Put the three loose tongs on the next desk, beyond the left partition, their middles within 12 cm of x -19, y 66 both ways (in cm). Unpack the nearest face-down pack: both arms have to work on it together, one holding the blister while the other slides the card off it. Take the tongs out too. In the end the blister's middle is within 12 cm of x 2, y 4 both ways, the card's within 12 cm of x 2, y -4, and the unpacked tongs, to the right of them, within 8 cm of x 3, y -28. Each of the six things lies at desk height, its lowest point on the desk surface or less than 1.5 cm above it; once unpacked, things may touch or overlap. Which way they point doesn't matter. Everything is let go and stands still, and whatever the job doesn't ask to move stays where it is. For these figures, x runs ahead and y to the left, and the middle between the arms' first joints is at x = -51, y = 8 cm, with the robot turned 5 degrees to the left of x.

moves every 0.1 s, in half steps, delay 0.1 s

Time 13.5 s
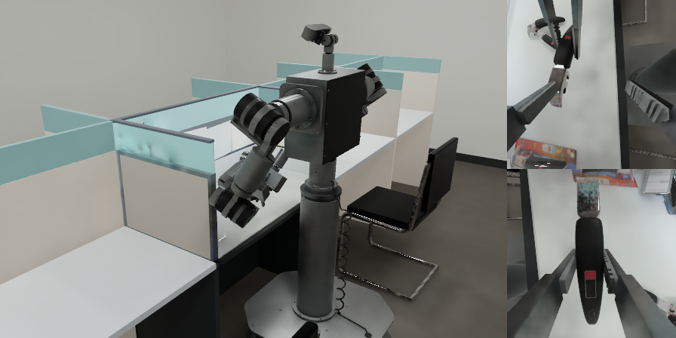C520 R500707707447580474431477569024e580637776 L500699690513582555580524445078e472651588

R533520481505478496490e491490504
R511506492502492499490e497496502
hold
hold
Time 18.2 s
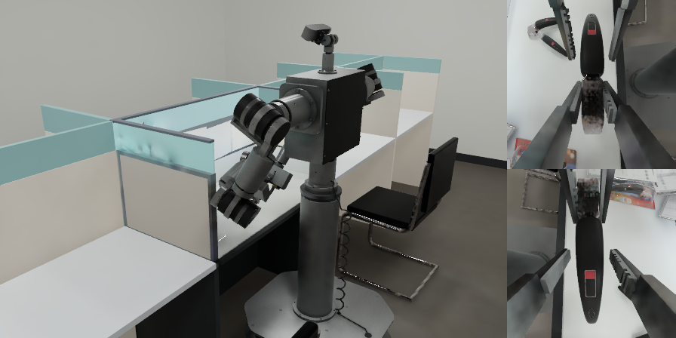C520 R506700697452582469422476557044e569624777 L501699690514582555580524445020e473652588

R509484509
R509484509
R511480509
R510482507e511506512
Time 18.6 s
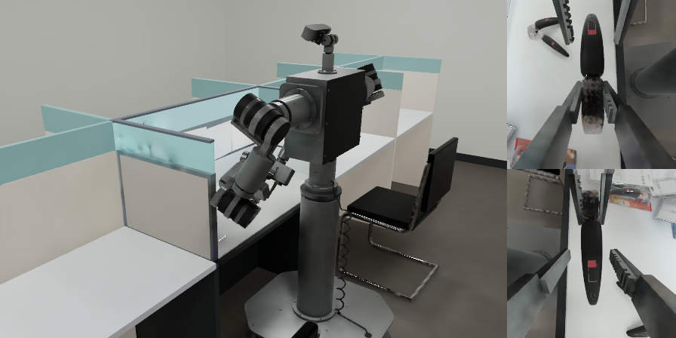C520 R508696698452582469421476557044e569623780 L501699690514582555580524445020e473652588

R510482507e513508511
R513482508
R509484509
R504492505
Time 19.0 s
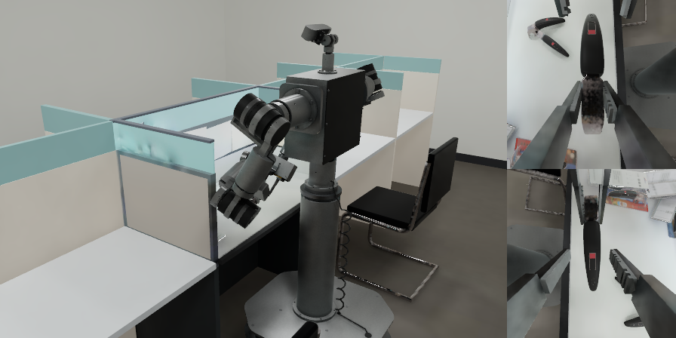C520 R510692700452582469422476557044e571623782 L501699690514582555580524445020e473652588

hold
hold
hold
L500502497e502502496
L505508486500496493490e510506483
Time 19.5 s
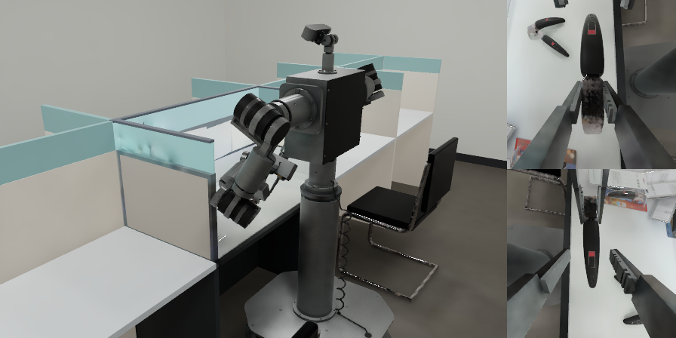C520 R511691700452582469422476557044e571623783 L501699690514582555580524445020e473652587

L510516473498490484490e518510464
L515522459497486480490e528512447
L517528445497482475490e537512431
L515532432496478471490e546508417
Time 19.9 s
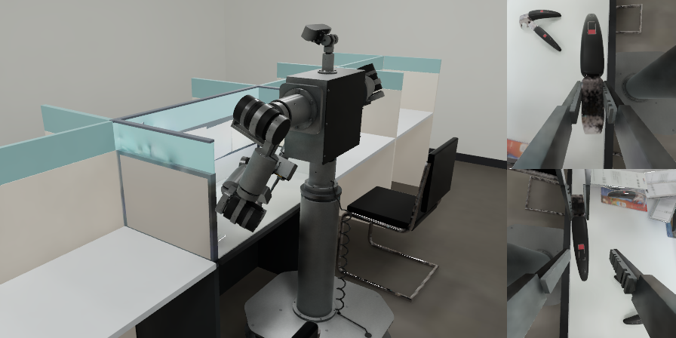C520 R511691700452582469422476557044e571623783 L503703683519581556586513452020e479654579

L514534418495474469490e554502404
L513536406492470469490e559492395
L508536393490466470490e563480390
L504534380490466473490e564464384
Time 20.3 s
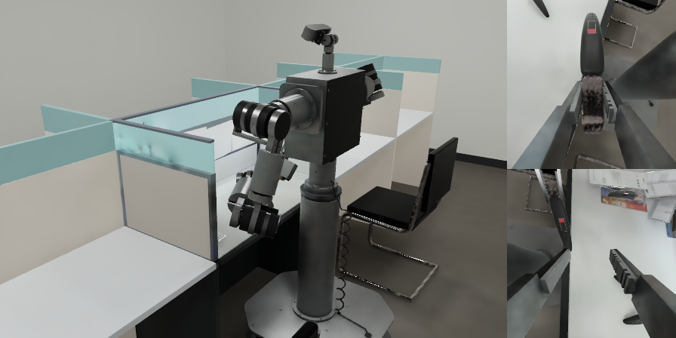C520 R511691700452582469422476557044e571623783 L506710665525578558595490471020e490653558

L502530370488466477490e562448385
L498524361487466479490e558434389
L496518355485468483490e552420395
L492510353483468487490e542410405
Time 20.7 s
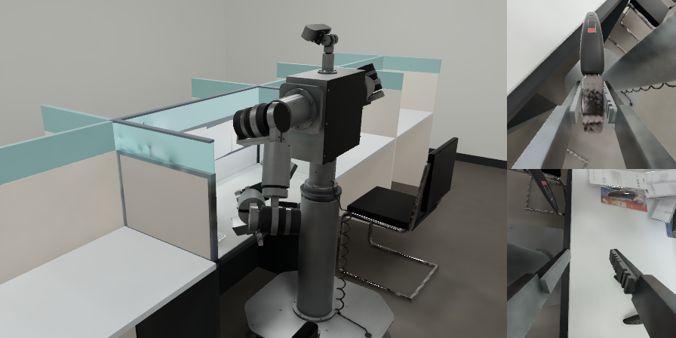C520 R511691700452582469422476557044e571623783 L505716636523578558596472499020e503641533

L487500356483472490490e533402416
L486492362484478495490e524398428
L486484372485482496490e512398439
L482480384486484498490e503402450
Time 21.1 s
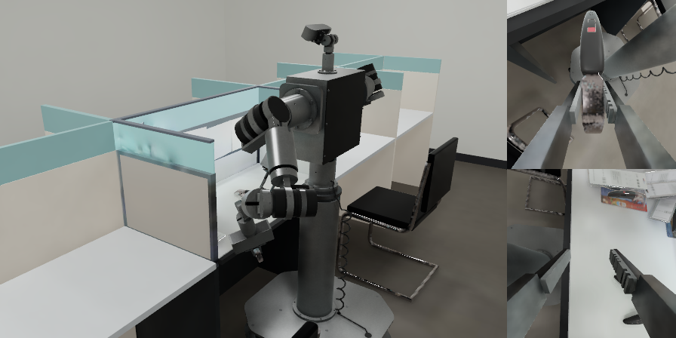C520 R511691700452582469422476557044e571623783 L501715606517584552592468522020e510621516

L480476401487488502490e497410462
L484474417488492501490e493420473
L485476432491494501490e489432481
L486480451494496502490e488446487
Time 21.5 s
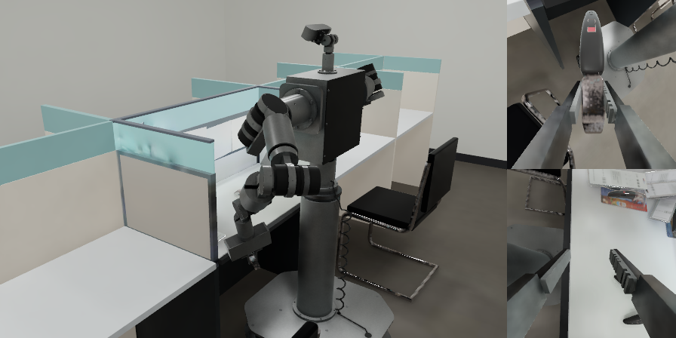C520 R511691700452582469422476557044e571623783 L497710586512588545590471532020e509602508

L491486467e490464493
L496492481497500500490e495480496
L500496493e497492500
hold
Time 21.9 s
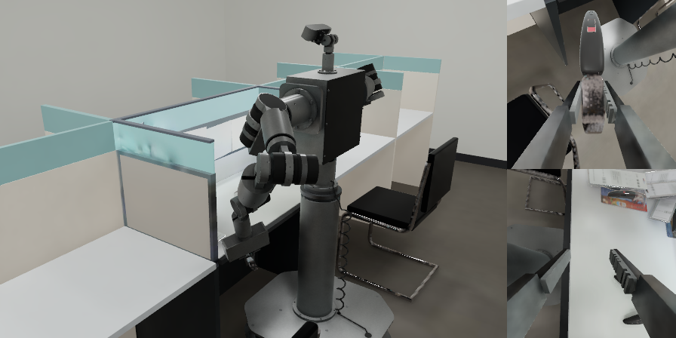C520 R511691700452582469422476557044e571623783 L495707580511589543590472534020e508595506

hold
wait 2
L490504500500498503490e501506502
L459518498499494508490e502520503
L419532497498490514490e500542507
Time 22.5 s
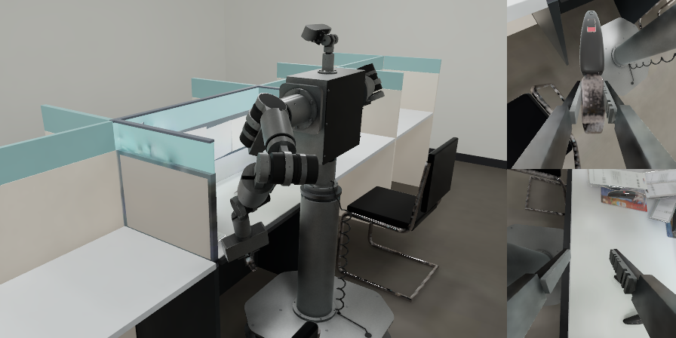C520 R511691700452582469422476557044e571623783 L493708579509590543590474535020e507596507

L383538499497484520490e499558513
L354538503499478523490e496572518
L335534504500474524490e489580525
L324524507502470523490e482584533
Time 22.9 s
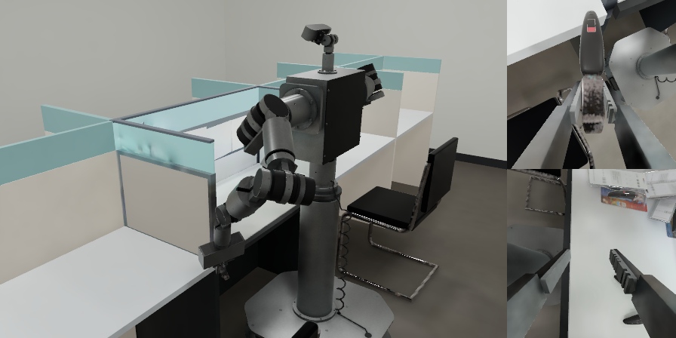C520 R511691700452582469422476557044e571623783 L465716578490591541587488548020e506609510

L324512510505468524490e475582538
L335500514507468520490e471574541
L352494514507472517490e466566542
L375488515509476513490e468552538
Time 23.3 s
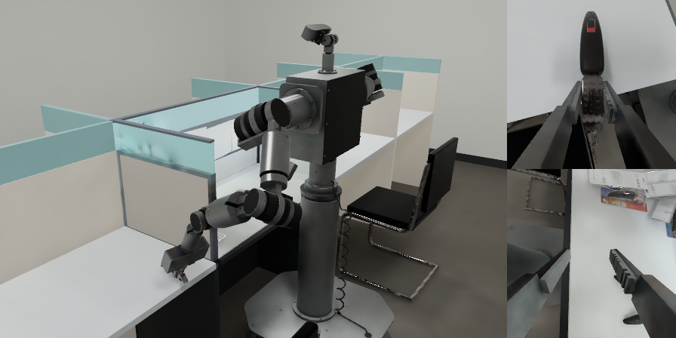C520 R511691700452582469422476557044e571623783 L429719580466586538574499567020e501625517

L407488511507482510490e474538529
L446492507505488506490e486520518
L482496503e495506506
hold
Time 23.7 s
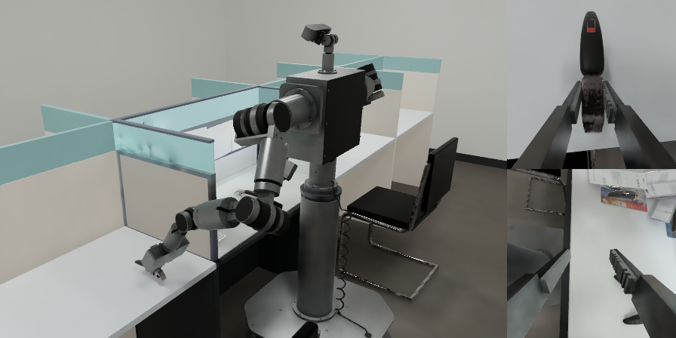C520 R511691700452582469422476557044e571623783 L412717581457582537565500576020e497632523

hold
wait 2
L500512500
L500524500
L498514501
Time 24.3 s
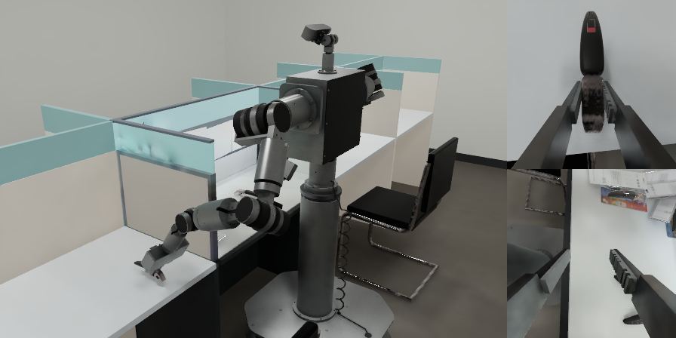C520 R511691700452582469422476557044e571623783 L412718581456582537565500576020e496633523

L498512501
L500520500
L501514502
L501510502
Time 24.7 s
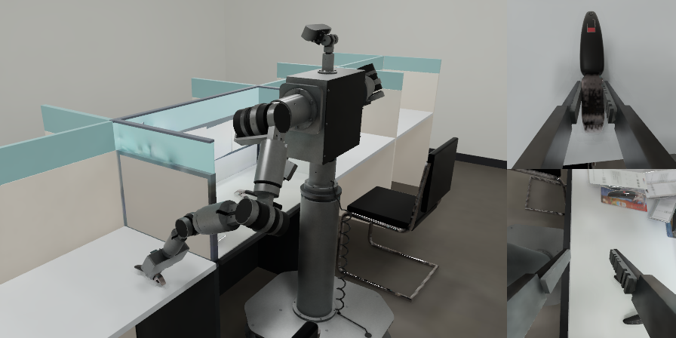C520 R511691700452582469422476557044e571623783 L412722581456582537565501576020e496634525

L500514500
L500512500
L500506500
L500504500500500500516
